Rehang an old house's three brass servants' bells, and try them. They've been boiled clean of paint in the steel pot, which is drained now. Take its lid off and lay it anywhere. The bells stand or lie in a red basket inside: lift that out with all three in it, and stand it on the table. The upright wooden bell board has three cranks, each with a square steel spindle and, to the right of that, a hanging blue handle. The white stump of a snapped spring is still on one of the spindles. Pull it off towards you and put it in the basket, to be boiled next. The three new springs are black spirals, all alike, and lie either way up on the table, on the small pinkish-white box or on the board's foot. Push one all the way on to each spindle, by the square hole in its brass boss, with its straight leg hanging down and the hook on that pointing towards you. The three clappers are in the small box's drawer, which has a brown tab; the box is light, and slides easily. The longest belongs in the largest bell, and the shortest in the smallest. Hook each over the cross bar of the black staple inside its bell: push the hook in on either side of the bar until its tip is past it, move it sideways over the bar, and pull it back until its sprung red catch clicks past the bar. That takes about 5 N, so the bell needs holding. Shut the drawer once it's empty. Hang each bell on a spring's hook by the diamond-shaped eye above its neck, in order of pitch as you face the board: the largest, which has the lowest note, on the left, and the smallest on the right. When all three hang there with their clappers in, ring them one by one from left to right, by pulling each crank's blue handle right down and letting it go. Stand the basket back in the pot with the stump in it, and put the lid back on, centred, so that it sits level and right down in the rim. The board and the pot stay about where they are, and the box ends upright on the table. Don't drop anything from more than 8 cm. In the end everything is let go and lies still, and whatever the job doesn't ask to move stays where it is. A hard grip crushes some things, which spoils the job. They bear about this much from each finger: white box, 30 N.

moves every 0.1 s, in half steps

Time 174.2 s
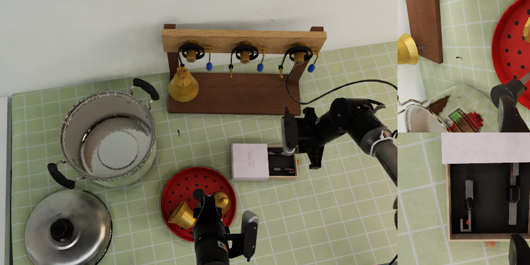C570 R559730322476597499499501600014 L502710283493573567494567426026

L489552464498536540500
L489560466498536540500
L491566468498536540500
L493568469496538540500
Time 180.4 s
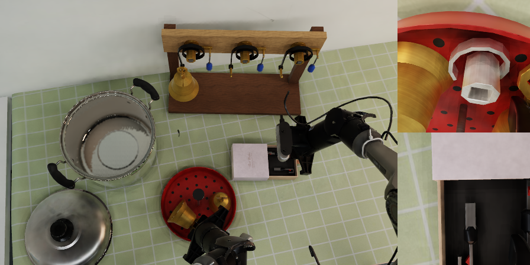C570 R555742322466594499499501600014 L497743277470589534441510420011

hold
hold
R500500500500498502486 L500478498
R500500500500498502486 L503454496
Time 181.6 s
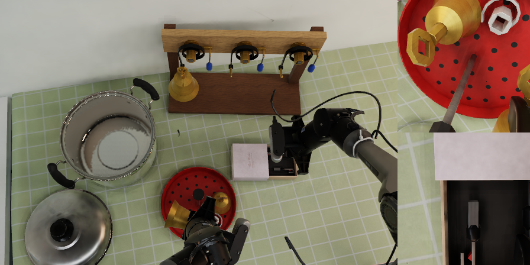C570 R555740322478598498498501600006 L497724276490595529469525408011

R516448504 L515418506505464454490
R509440505 L517418507505464454490
R507452507 L521416509505464452490
R507466507 L522414513505464452490
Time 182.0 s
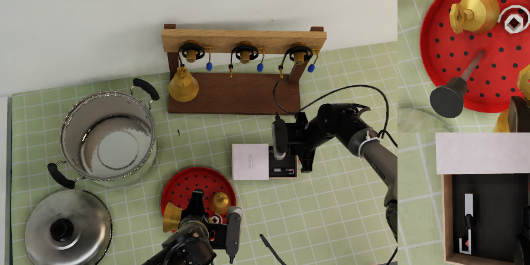C570 R556735321479598498498502600006 L498715276503596529493530405011

R493472493507508505494 L524414518505464452490
R477468480511514510494 L525414520505464452490
R461462462516526516494 L527416522505464450490
R446460452519534523494 L529416524505464450490
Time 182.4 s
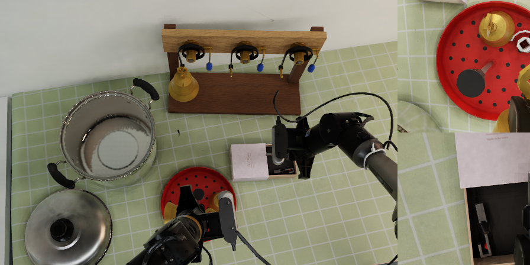C570 R553731316475597504506497600006 L499707279517593532518529406011

R441460449520538529494 L530416529505464450490
R441458451522538530494 L532416531505464450490
R444456453522538531494 L531416535505464450490
R446456456521538533494 L531418537505464450490
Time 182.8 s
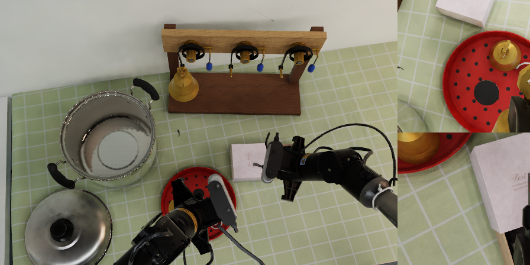C570 R543726307463591520526489596006 L502700283528589536542522412011

R448456458521538535494 L533418539506466448490
R447454460521536537494 L532418541506466448490
R448454466518534541494 L534416543506466446490
R450454470516530543494 L534414545506466446490
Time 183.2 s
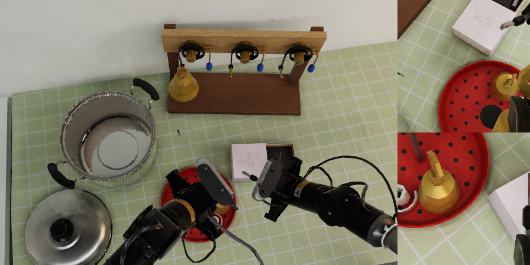C570 R534721298452580536547488588006 L505695288539582542562510422011

R453454477514526544494 L531414547506466446490
R454452481513522546494 L529416549506466446490
R458454486511518548494 L529418551506468446490
R461454490509516552494 L529418551504468446490
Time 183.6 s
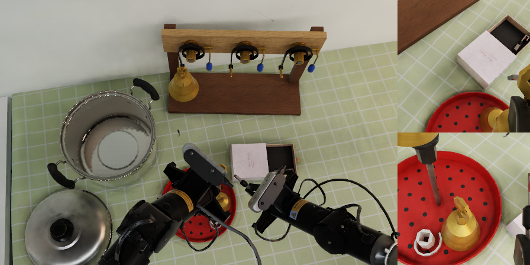C570 R528717294441566547560496580006 L509689295548572549575494435011

R463454492506512555494 L529418553504468446490
R461452490508506556494 L526418554504466446490
R465452491506502555494 L526418554504468446490
R469456493504504553494 L526418556504468444490
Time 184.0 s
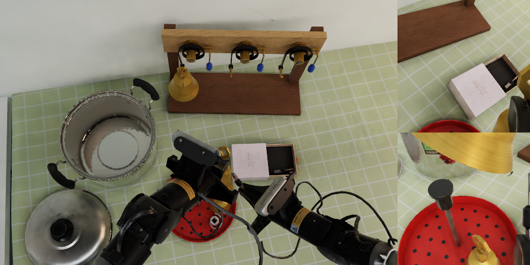C570 R523712293428546552563512577006 L512684302554562557583475449011

R471458492502502553494 L523420550505472450490
R473458494502500553494 L520422545505474454490
R474458496503498551494 L514430530507482467490
R476458496501498547494 L511438520510490475490
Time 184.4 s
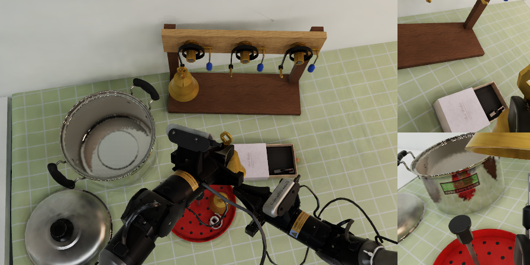C570 R519707293420526554560528575006 L514681308556555563583461461011

R484466496501498533494 L508442511511496483490
R490470501503498519494 L509446509510498487490
R492476501503498508494 L507448507510498487490
R492478503503498505494 L507448507510498487490
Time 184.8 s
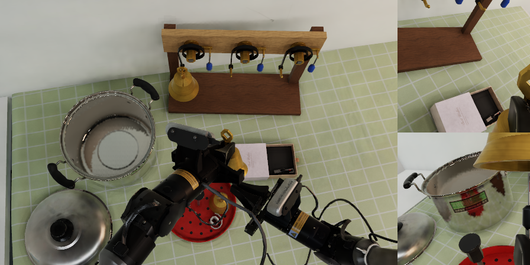C570 R518705293418518555557534575006 L514679308556553564582459461011

R491474507503496505494 L505456505508498489490
R491468509503496507494 L504466503507498493490
R491466509503498507494 L500478500505500497490
R491470507503498507494 L498488500
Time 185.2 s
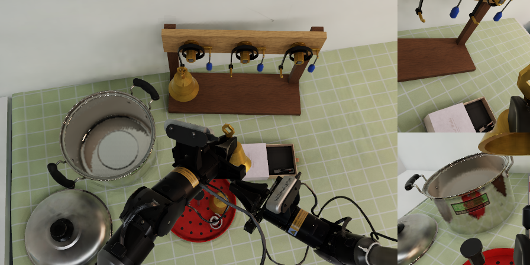C570 R517703294418518554557534575006 L515675309557549566581457461011

R493474505503498505494 L500494498
R495476503503498505494
R496478501503498505494
R496478501505498505494
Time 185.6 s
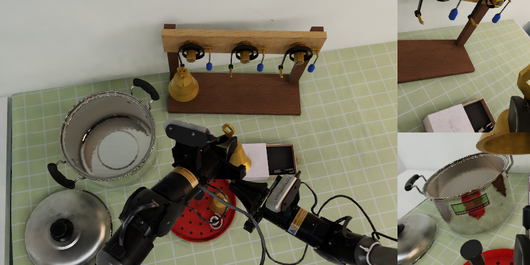C570 R517703295418519554557534575006 L515674309558548566581457460011

R496478501505498507494
R496482501503500505494
R498486502
R498490502
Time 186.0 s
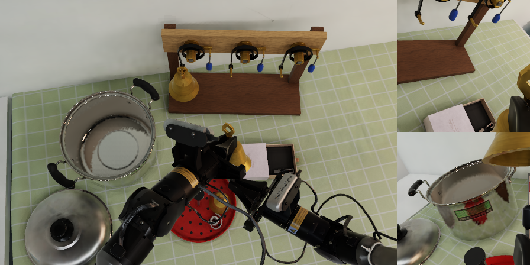C570 R517701295417516554556534576006 L515674309558548566581457460011

hold
hold
hold
R495490507501500504494
R492480515505498509494
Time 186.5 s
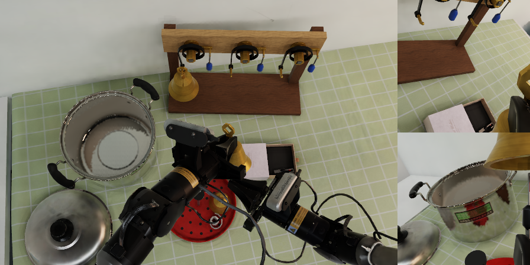C570 R516699295417515554555534576006 L515674309558548566581457460011

R489472521504498511494
R489472521503498508494
R489478519
R491482517
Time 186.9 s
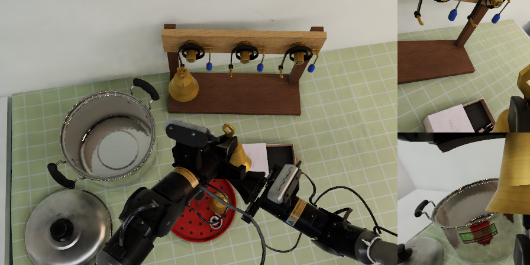C570 R514694299416508554553536577006 L515674309558548566581457460011

R494486513
R497488510
R499494506
hold
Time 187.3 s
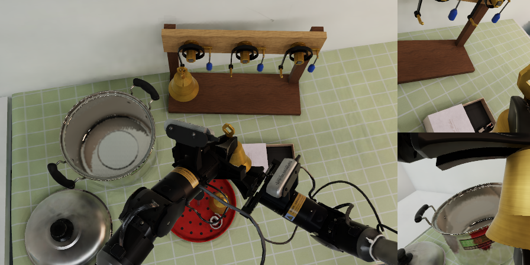C570 R514691300416509554553536577006 L515674309558548566581457460011

R502504502
R502504500
R502504500
hold
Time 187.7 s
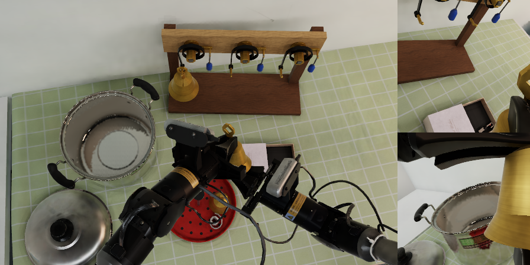C570 R514691301416510553553536577006 L515674309558548566581457460011

hold
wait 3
R499498496
R497496492498498500494
R497498492
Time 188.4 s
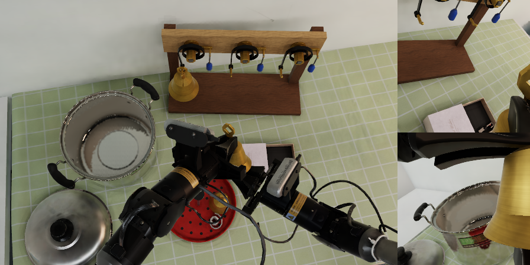C570 R514691300416510554553536577006 L515674309558548566581457460011

R499500494
R503498494
R507498493
R511498492
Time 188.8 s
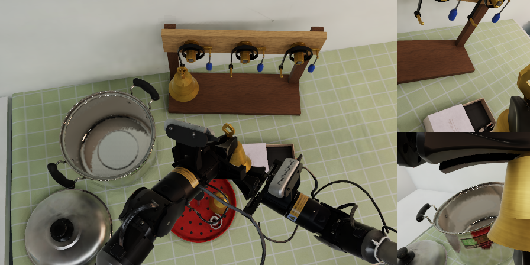C570 R514690300416509553552536577007 L515674309558548566581457460011

R514500490
R516504490
R515502492
R511502496
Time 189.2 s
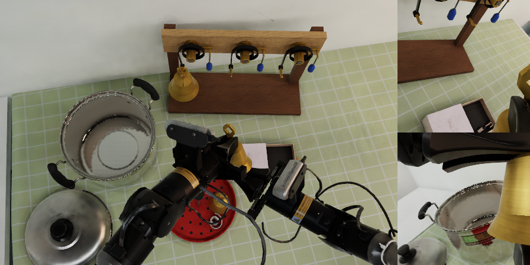C570 R516689299415511552552536577007 L515674309558548566581457460011

R507502497
R505508493
R504516488
R504524484
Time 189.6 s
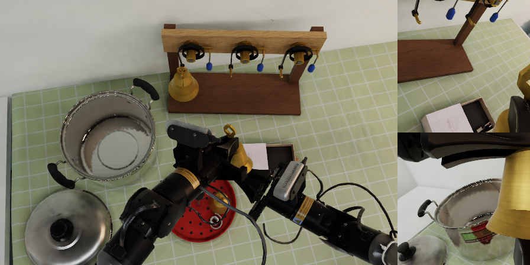C570 R517690298416511552553536577007 L516674309558548565581457460011

R507530483
R507534481 L495500503
R507540481 L495500505
R509544479 L493498507
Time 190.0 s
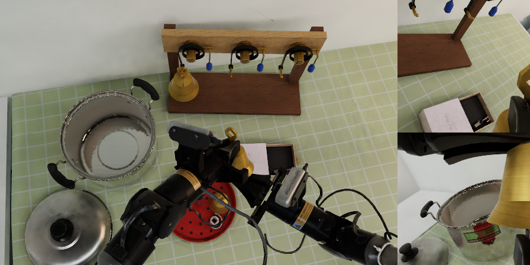C570 R517692296415507553552537577007 L516675307559550563580456460011

R509548479497500493494 L493494509
R509546481497500492494 L492492511506498499490
R508540485495500491494 L492490513506496499490
R508538487495500491494 L492488513506496499490
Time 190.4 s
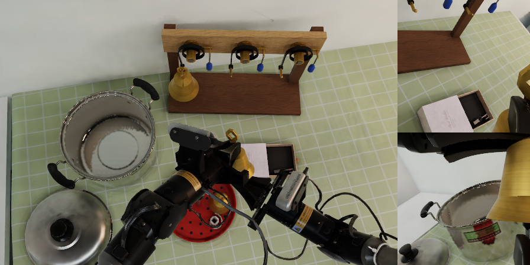C570 R517693295416506554552537577007 L517676307559550563580455460011

R505530493496500489494 L492488513504496499490
R505524497496498489494 L492490511506498499490
R504518501496498489494 L492490511506498501490
R502514500495498491494 L495490509
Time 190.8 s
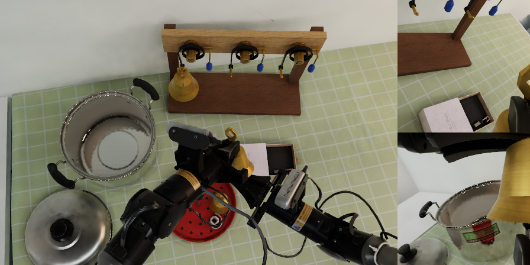C570 R517693296416507554552536577007 L516676308559550564580456460011

R503516496495498491494 L495492507
R503518494497498493494 L497494504
R505520493497500493494 L500496502
R505520491497500493494
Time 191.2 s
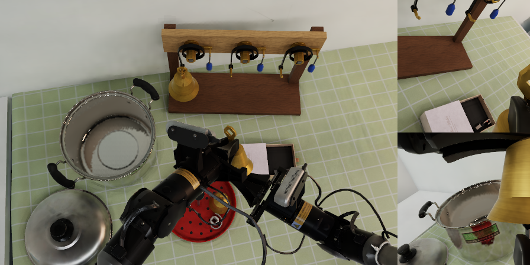C570 R517692297416507554552536577007 L516675308558549565581456460011

R505520491497498493494
R505522493497500493494
R505522493497500493494
R505522491497498493494
R505522493497500493494
R505522493497500493494
R505522491497498493494
R505522493497500493494
R505522493497500493494
R506528487496492497494
R510534485494484501494
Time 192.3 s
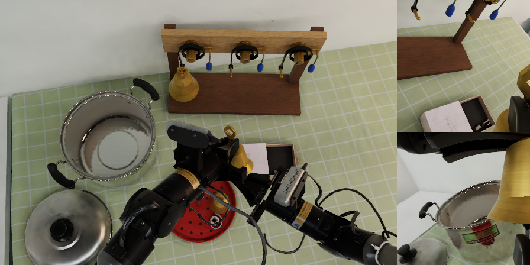C570 R517692297415506552551536578007 L516675308559549565581456460011

R509538481493480503494
R510542475492480503494
R509540477490488499494
R507538479492492497494
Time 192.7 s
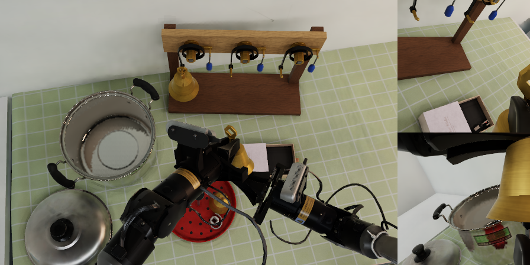C570 R517692297411502546543539581007 L516674308559549565580456460011

R507536481494504489494
R507536481496514483494
R507536481497522477494
R509536483500526474494
